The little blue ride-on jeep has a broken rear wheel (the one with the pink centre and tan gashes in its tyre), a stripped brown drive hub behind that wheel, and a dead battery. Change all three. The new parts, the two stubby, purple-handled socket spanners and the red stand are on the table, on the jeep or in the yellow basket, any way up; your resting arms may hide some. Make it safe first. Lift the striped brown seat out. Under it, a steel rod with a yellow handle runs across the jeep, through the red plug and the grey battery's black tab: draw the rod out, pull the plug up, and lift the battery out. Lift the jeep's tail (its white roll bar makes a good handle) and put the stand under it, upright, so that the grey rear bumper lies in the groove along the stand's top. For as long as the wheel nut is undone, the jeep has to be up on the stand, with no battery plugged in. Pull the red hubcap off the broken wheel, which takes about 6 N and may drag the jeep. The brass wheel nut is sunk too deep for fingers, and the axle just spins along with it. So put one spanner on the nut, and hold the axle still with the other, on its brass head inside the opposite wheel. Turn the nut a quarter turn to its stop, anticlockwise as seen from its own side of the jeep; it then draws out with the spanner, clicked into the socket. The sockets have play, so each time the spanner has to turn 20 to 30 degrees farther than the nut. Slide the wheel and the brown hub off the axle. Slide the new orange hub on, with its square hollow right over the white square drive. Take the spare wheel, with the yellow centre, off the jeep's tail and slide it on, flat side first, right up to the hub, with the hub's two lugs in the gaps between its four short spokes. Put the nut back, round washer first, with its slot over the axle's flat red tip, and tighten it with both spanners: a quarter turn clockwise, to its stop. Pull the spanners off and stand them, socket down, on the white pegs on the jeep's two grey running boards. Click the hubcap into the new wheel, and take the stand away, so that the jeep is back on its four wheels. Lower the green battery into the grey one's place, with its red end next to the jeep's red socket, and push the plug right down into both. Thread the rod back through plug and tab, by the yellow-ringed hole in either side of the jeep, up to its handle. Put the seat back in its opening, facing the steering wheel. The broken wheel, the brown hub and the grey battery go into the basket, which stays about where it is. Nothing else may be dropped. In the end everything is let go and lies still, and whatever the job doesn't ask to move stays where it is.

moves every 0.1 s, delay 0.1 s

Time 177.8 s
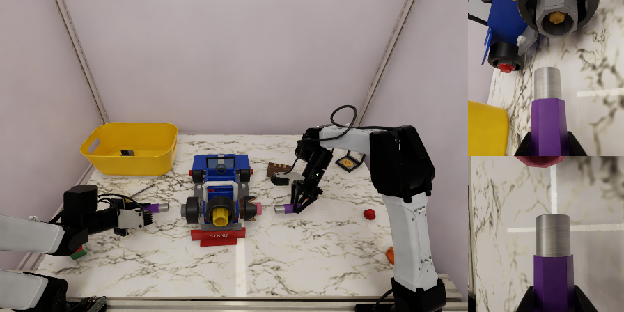C540 R548648364458576450498554584029 L434646362563546562507577436029

R495493498495500508490 L502496490508508501490
R496493498496501507490 L502497490507507501490
R496493497496502506490 L502497491505506500490
R497493497496502505490 L502497492504505499490
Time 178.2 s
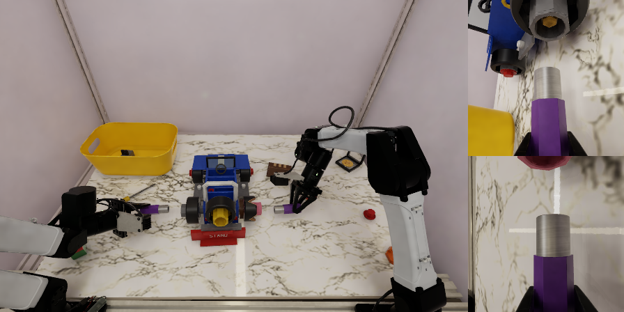C540 R547648364457574448495555583029 L434646361564544562503580440029

R497493498496503505490 L502497493503504499490
R497493497496503505490 L502498493502504498490
R497493498496503505490 L501499492502504498490
R497493498496503505490 L501499492501504498490
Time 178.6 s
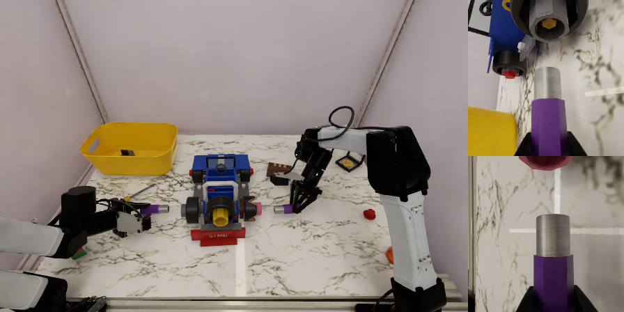C540 R547648364457574448495555583029 L434645361565543563502581442029

R497493498496502505490 L501500492501503499490
R497493498496502505490 L501501492500503499490
R497493498496502505490 L501501492500503499490
R497494498497503505490 L501501492500503499490
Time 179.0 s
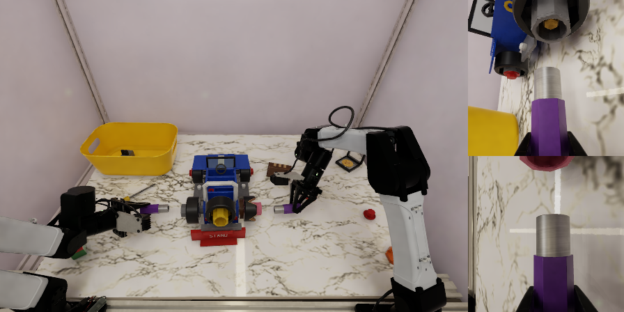C540 R547648364457574448494555583029 L434645361565543563503581442029

R497494498496503505490 L501501492500503499490
R497494498497503505490 L501501492500503499490
R497494498497503505490 L501501492500503499490
R497494498497503505490 L501501492500503499490
R497494498497503505490 L501501492500503499490
R497494498497503505490 L501500492500503499490
R498495497497502504490 L501500494
R499496497497501503490 L501500497
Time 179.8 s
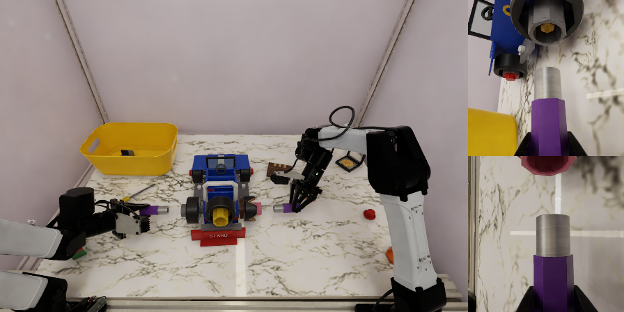C540 R547647365454572448495556583029 L434644360567542562502582443029

R499497496 L501502497
R500498496 L500502498
R500499497 L500503498
R500499497 L500503498
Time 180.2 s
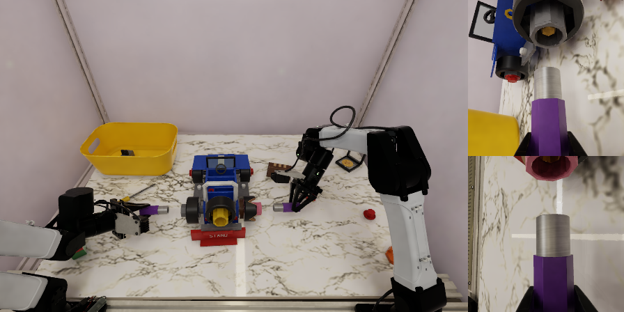C540 R546647364453571448494557582029 L434644360567541562502582443029

R500499497 L500503498
R494500497506500500490 L504503498494500499490
R488500497513500500490 L508503498488500499490
R482499499519500501490 L512502499482500499490
R477493504526500501490 L516498502479500498490
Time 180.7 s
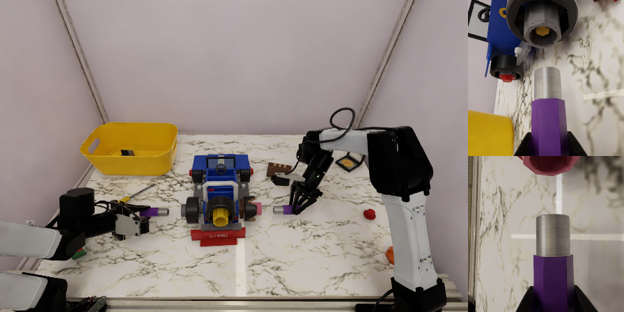C540 R546649363453572449494555583029 L435645359567545559501579439029

R475491509528500501490 L517498504477499498490
R478495510527501500490 L515503501475498499490
R486499512520502499490 L510507498478497500490
R489501512517503499490 L508509497479497501490
